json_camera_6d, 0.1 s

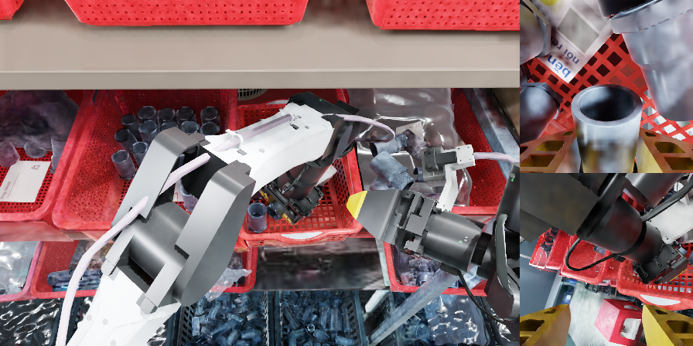R 135 43 472, -74 -29 61, 57 23 79, 46. L 38 60 676, -22 48 85, 69 69 -22, 33. Camera 617, 0 -58 -81
{"right": {"position": [0.135, 0.043, 0.472], "rotation": [0.364, -0.931, 0.005, 0.567, 0.226, 0.793], "gripper": 0.046}, "left": {"position": [0.038, 0.060, 0.676], "rotation": [0.695, -0.534, 0.482, 0.686, 0.694, -0.220], "gripper": 0.033}}

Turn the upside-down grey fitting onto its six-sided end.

{"right": {"position": [0.135, 0.043, 0.472], "rotation": [0.364, -0.931, 0.004, 0.566, 0.225, 0.793], "gripper": 0.046}, "left": {"position": [0.042, 0.045, 0.650], "rotation": [0.715, -0.554, 0.426, 0.677, 0.701, -0.224], "gripper": 0.000}}
